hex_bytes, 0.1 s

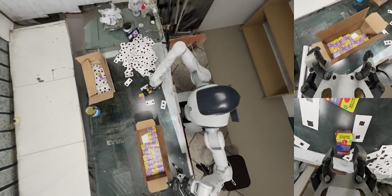R 47 1322 324, -10 99 -8, -61 0 79, 61. L 165 1041 -377, -78 58 23, 29 0 96, 120. Camera 1388, 0 99 17, 100 0 0

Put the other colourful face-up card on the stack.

8A380381A82E7FE6837C0800800800800800800000
